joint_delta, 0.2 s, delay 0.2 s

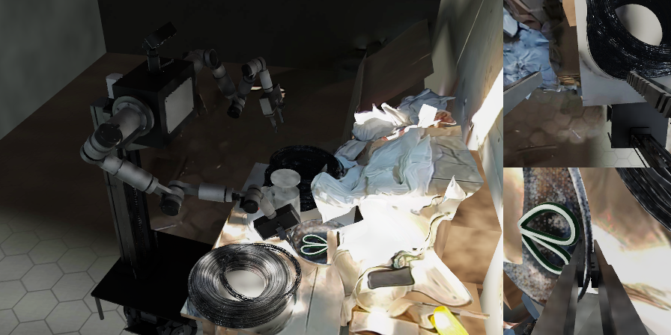R joints 137 -110 -84 -39 -11 59 75, 576 -77 49, 45 20 -87, -80 -35 -49, 5. L joints -102 -64 96 -145 -33 131 -32, 341 469 245, 30 1 -95, 0 -100 -1, 92. Camera 913 -1474 1389, -28 78 -56, 94 34 0

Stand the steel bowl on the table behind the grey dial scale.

R503505501531500472504495 L513512460490475503513500
